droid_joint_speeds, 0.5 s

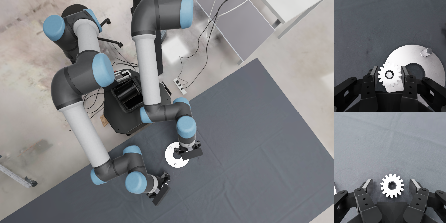R joints -190 -24 45 -135 -77 -26, 961 -231 28, 43 15 -89, 33 -95 0, 65. L joints -207 -31 55 -140 -86 -9, 888 -31 52, 42 -13 -90, -30 -95 0, 39. Camera 769 -83 926, -14 9 -99, 55 83 0

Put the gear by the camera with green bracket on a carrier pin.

[0.00, 0.00, 0.00, 0.00, 0.00, 0.00, 0.23, 0.00, 0.03, 0.01, -0.04, 0.00, 0.00, 0.79]
